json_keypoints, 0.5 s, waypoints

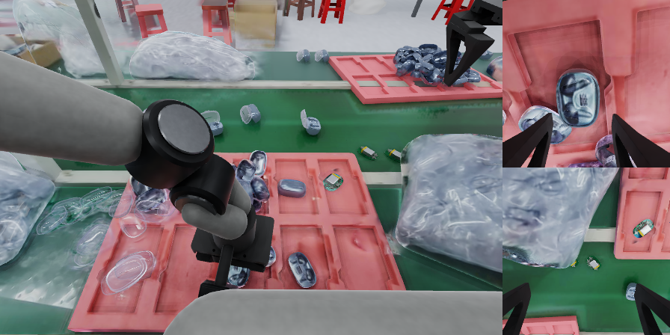R 409 -272 290, 0 -1 -100, 0 100 -1, 89. L 238 85 66, 6 2 -100, 17 99 3, 49. Base. Camera 64 60 455, 70 0 -72, 1 -100 0
{"right": {"points": [408.8, -271.0, 410.2, 409.2, -326.4, 290.5, 409.1, -217.2, 289.8]}, "left": {"points": [230.6, 83.0, 185.9, 244.0, 118.9, 67.0, 232.3, 50.7, 65.2]}, "base": [0.0, 0.0, 0.000]}

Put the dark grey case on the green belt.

{"right": {"points": [409.3, -271.5, 410.1, 409.3, -326.1, 290.1, 409.6, -217.1, 290.1]}, "left": {"points": [227.4, 81.5, 175.8, 241.0, 118.5, 57.0, 229.0, 48.2, 55.2]}, "base": [-0.4, 0.4, 0.001]}
